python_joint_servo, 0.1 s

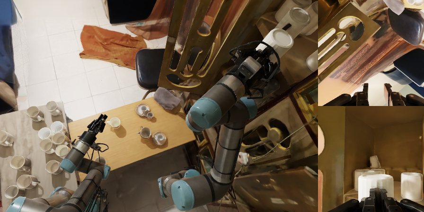R joints 90 -97 40 -127 -150 -183, 295 -406 1021, 50 -87 3, -87 -50 0, 13. L joints 59 -97 148 -230 -102 -47, 431 137 384, 74 -68 0, 46 50 -73, 30. Camera -3 83 1512, 35 -21 -91, -25 -96 13
right.servo_j([1.563, -1.690, 0.701, -2.211, -2.614, -3.192])
right.gripper.move(0.013)
left.servo_j([1.026, -1.700, 2.579, -4.021, -1.775, -0.818])
left.gripper.move(0.030)

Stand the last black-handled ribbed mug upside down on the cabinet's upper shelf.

right.servo_j([1.289, -1.636, 0.690, -2.367, -2.557, -3.289])
right.gripper.move(0.000)
